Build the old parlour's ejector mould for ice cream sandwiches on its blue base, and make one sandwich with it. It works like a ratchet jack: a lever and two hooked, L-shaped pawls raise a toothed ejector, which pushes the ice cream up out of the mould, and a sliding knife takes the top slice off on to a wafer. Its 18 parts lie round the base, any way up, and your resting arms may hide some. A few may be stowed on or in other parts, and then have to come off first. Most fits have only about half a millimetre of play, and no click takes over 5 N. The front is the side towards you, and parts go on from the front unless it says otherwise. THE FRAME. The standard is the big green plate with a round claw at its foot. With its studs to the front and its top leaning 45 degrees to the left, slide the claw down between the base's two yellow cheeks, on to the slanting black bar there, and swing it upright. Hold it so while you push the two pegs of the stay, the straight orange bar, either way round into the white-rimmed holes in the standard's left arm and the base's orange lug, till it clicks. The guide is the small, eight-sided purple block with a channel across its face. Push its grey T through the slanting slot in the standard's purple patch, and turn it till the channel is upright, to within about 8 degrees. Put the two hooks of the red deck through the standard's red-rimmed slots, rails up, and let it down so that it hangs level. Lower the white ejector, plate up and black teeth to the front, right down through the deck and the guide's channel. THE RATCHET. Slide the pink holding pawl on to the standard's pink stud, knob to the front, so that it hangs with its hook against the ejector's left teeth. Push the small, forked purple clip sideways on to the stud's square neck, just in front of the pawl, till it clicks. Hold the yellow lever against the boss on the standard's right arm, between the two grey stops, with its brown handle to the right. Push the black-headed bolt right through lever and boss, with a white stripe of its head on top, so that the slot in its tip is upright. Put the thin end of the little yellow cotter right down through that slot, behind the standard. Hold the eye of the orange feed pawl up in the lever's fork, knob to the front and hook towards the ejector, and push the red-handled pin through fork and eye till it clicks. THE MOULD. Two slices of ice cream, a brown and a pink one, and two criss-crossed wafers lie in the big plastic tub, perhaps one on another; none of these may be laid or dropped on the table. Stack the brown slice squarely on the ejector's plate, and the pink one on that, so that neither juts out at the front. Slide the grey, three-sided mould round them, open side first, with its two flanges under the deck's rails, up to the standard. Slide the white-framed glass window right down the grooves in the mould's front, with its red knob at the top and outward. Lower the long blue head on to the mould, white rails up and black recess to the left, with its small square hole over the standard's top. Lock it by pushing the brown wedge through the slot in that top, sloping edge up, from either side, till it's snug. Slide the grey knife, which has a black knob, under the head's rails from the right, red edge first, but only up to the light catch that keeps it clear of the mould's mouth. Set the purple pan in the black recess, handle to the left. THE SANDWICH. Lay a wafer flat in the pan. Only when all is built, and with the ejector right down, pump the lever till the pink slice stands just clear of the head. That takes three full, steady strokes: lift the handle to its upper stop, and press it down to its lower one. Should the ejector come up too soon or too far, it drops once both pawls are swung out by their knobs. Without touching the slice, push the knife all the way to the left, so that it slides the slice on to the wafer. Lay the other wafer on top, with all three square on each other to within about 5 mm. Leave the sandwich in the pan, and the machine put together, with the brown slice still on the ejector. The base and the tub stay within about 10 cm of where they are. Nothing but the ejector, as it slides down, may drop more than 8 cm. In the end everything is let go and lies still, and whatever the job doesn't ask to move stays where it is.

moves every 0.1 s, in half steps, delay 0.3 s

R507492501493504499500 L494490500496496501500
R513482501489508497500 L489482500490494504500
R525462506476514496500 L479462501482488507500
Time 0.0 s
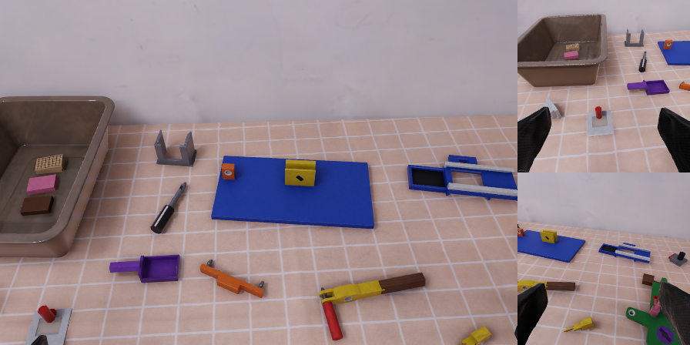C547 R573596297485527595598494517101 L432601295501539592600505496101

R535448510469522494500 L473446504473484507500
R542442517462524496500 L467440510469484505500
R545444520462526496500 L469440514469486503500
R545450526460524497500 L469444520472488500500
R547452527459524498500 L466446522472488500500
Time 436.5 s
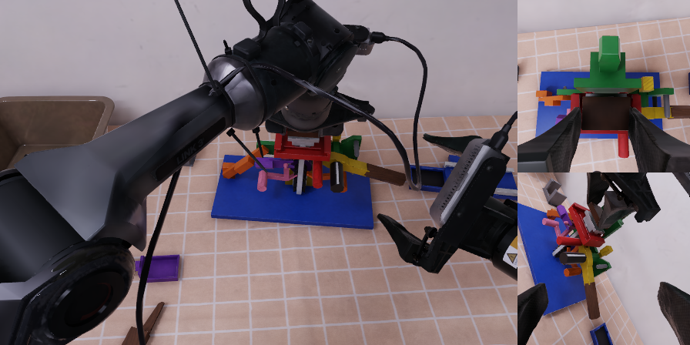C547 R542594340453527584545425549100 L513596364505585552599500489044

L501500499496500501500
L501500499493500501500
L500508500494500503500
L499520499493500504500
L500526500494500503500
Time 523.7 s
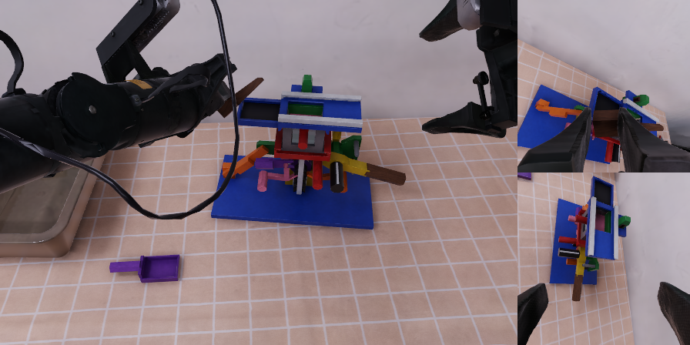C547 R544567351450573546507450586100 L487577362539546580576436500025

R503488500 L514492551546488564490
R501494501 L514498540539488560490
L515502530532488555490
L524504519525490543490
L531506512518492530490
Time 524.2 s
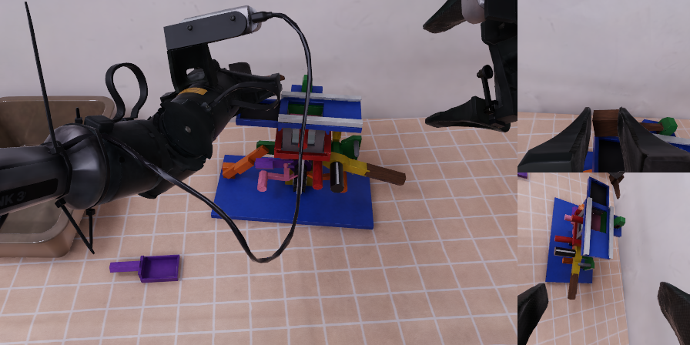C547 R545565351451572549507448585100 L492579374520529594597478486025

L521494507511494514490
L514488503507498504490
L513484501
L513482501
L513482501
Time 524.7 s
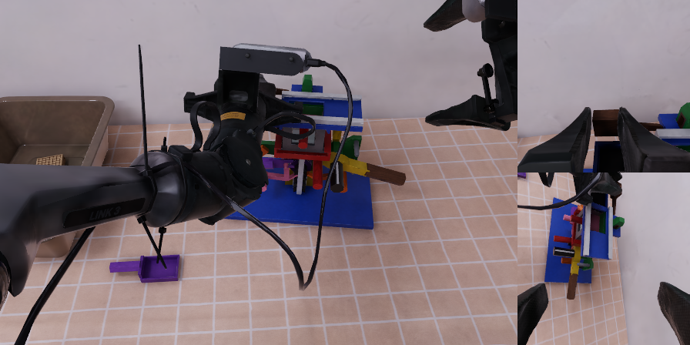C547 R545565351451572549507447585100 L495584377508520598599507491025

L513480501
L511482500
L511482500
L510484499
L510486499
L510488499
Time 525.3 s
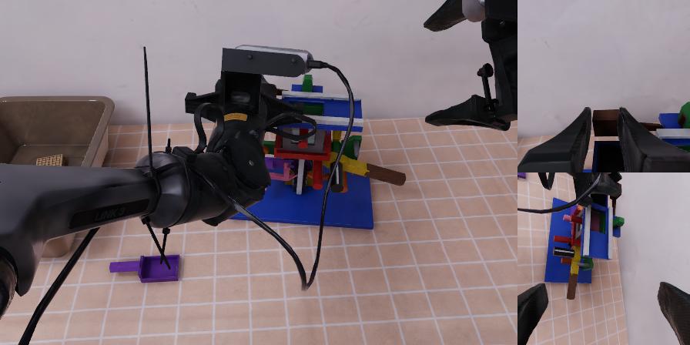C547 R545565351451572549508447585100 L495584378507520598599508491025

L509490497
L509494497
L509494497
L507494496
L499496499
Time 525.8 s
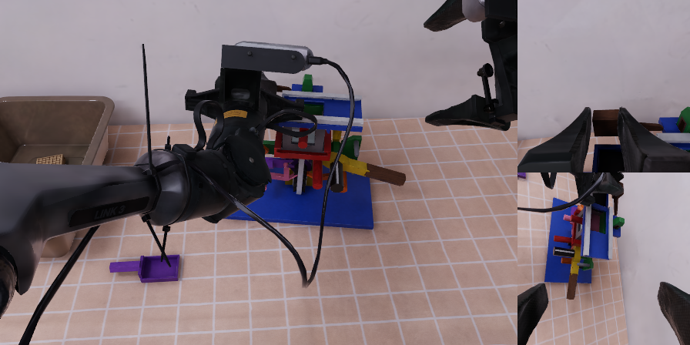C547 R545565351451572549508447585100 L495583378507519598599507491025

L492496500500500500490
L486498503
L483504503500496503490
L479506504
L466508505499494504490
L455510508499492504490
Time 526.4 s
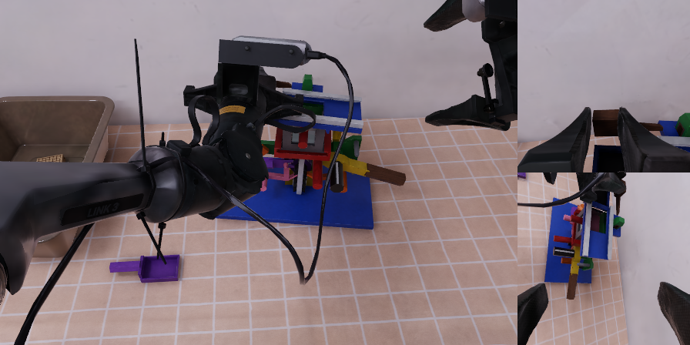C547 R545565351451572549508447585100 L496581378509518598599506490025

L452512511497490506490
L450520512496488507490
L452526511496488507490
L453528510496488507490
L453528510496488507490
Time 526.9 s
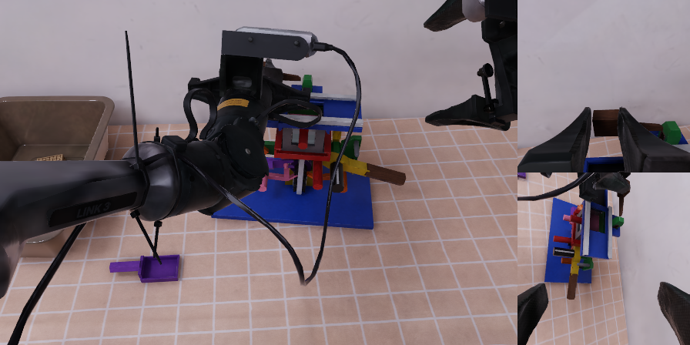C547 R545565351451572549508447585100 L498578377513517598599504486025

L453528510497488508490
L460522508499490507490
L473514507499492504490
L487508504
L496506501
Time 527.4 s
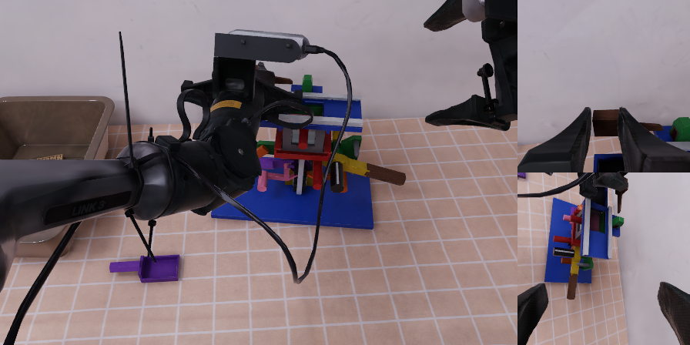C547 R545565351451572549508447585100 L495580378511518598599505488025

L499504501
hold
hold
hold
hold
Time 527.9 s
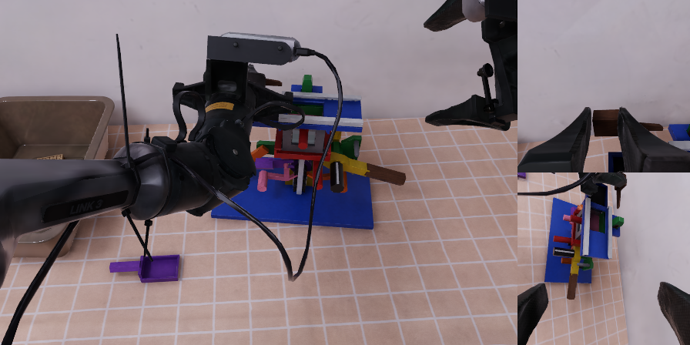C547 R545565351451572549508447585100 L492581378507519598599507491025

hold
L506500497
L511500494503500500490
L517500492
L518500490503502500490
L524500490
L524500493
L525500494
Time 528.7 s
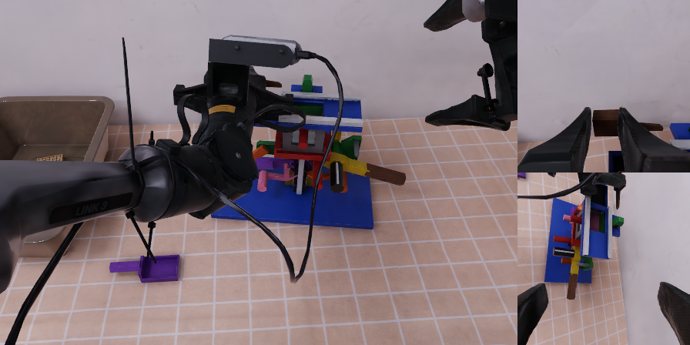C547 R545565351451572549508447585100 L492582378507518598599508492025

L524498496
L520496497
L514494497
L514494497
L514494497
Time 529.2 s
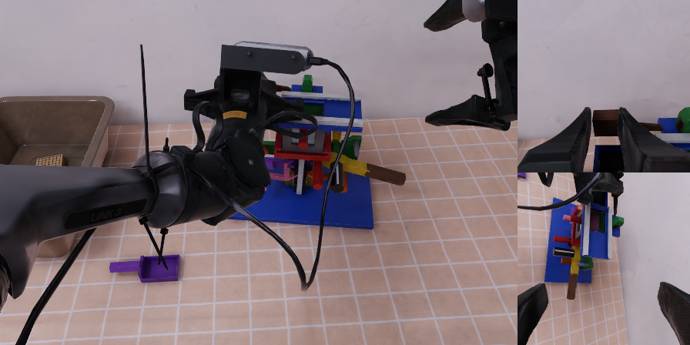C547 R545565351451572549508447585100 L495583377507518598599508492025

L514494497
L514494497
L513494496
L513494496
L513496496
L511496497
L510496496
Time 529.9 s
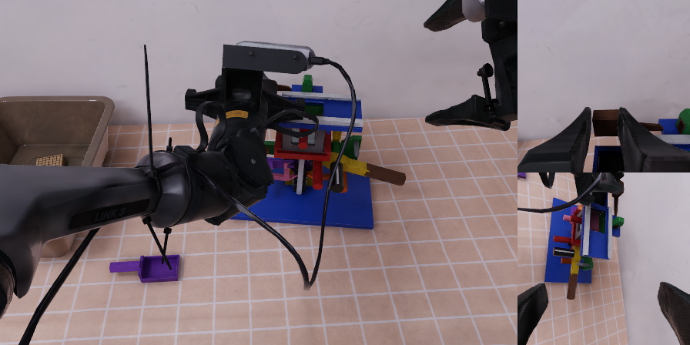C547 R545565351451572549508447585100 L495583378506518598599508492025

L510496496
L510496496
L510496496
L509496497
L509498497
L509498497
L509498497
L504498499
L499498499
L496498499
L493498501500500500490
L490498501
L487498501
L487496501
L486492500
L486492500
L486492500
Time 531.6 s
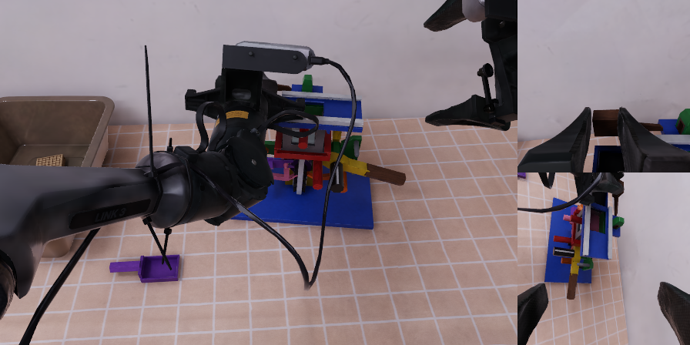C547 R545565351451572549508447585100 L495582377506518598599508492025

L489498500
L479504507499496504490
L472506511500492506490
L473506510500492506490
L476506510499492504490
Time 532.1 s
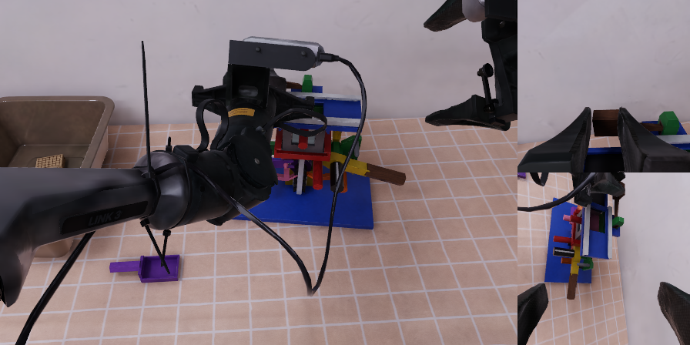C547 R545565351451572549508447585100 L499580376510517598599507488025

L479508510500492503490
L482510510500492503490
L482510510500492503490
L482510510500494503490
L482510507499494504490
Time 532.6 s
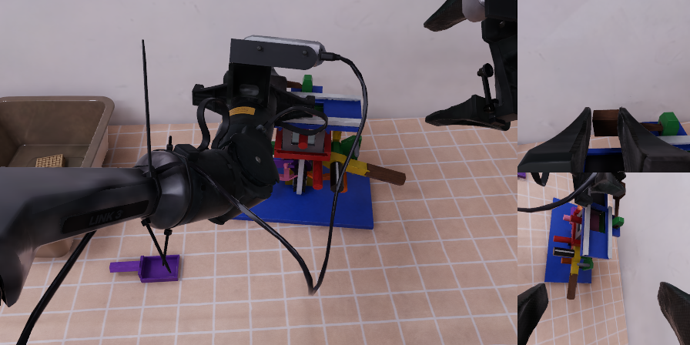C547 R545565351451572549508447585100 L499580376510517598599507489025

L482510507499494504490
L482510507499494504490
L482510507500494503490
L482510507
L482508507
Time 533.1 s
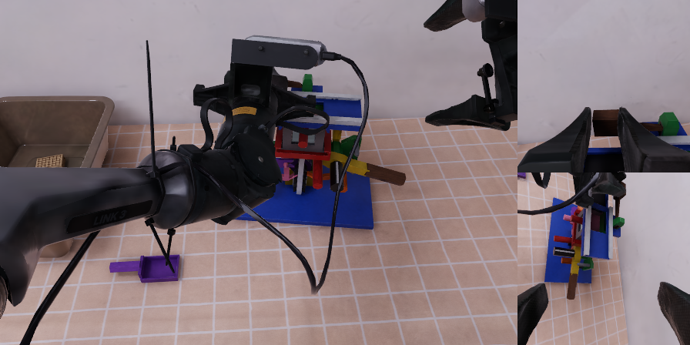C547 R545565351451572549508447585100 L499580376509517598599507490025

L484508507
L484504507
L487502504
L489500503
L489500503
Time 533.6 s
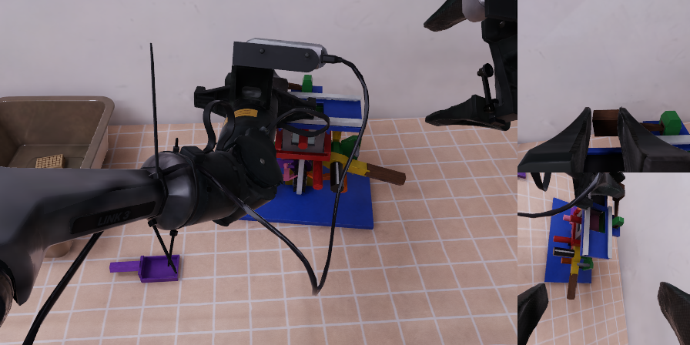C547 R545565351451572549508447585100 L499581376509517598599508490025

L491500503
L493502501
hold
hold
hold
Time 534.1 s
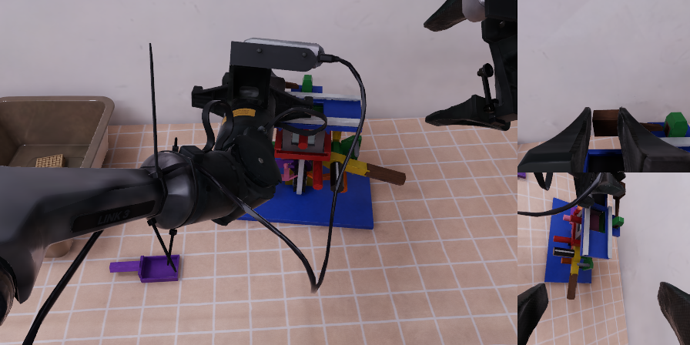C547 R545565351451572549508447585100 L498581377507517598599508491025

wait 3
L504498499
L507498499
L510498499
L513498499
L516498499
L516498499
L520498497
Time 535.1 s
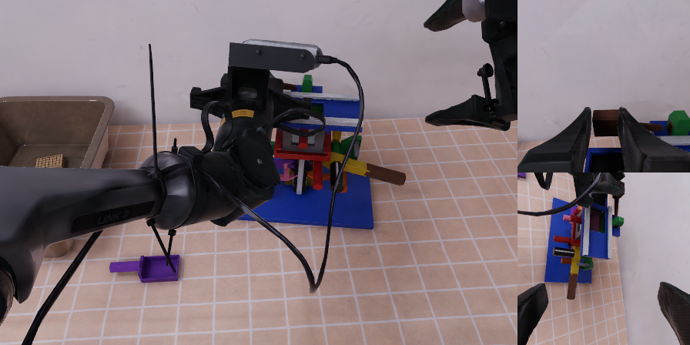C547 R545565351451572549508447585100 L497581377507517598599508492025

L520498497
L520498497
L520498497
L516498499
L513496499
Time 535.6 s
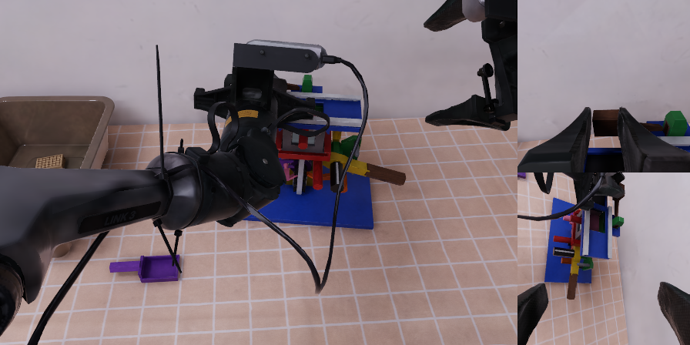C547 R545565351451572549508447585100 L498582377506517598599508492025

L513498499
L513498499
L513498499
L513498496
L511498497
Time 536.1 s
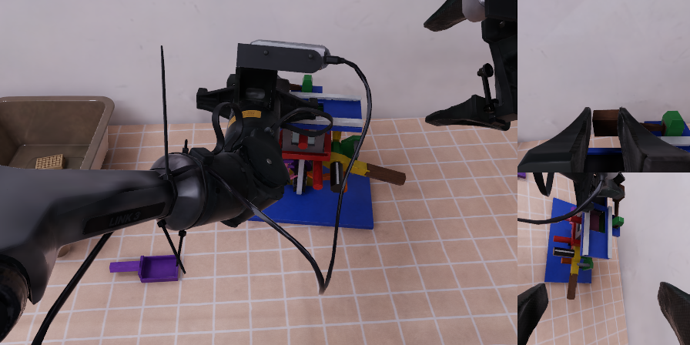C547 R545565351451572549508447585100 L499582377506517598599509493025

L511498497
L511498497
L510498496
L510498496
L509498497
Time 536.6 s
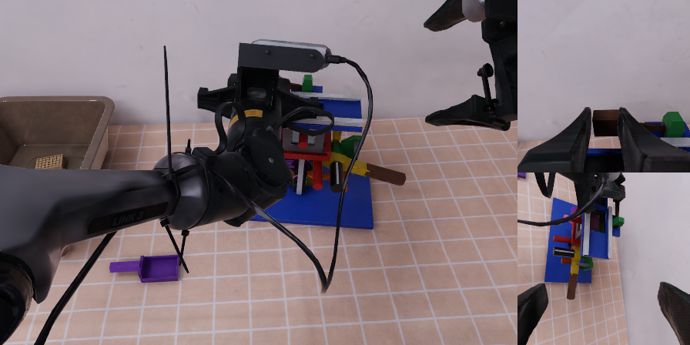C547 R545565351451572549508447585100 L499581377505517598599509493025

L509498497
L509500497
L509498497
L509498497
L506500497
L503500497
L500500497
L497500497
L494500497
L493500499
L494500497
L494500494
L497500494
L499500496
